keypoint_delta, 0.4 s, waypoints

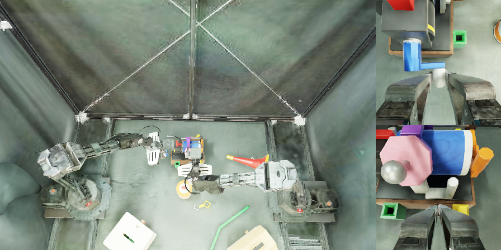R 32 1176 391, -5 75 66, 100 3 5, 0. L -111 1165 425, 42 91 1, 3 0 -100, 14. Camera 1245, 1 89 45, 100 -1 0

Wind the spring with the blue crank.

R502510500504504497504503496 L502503508500500505499500496
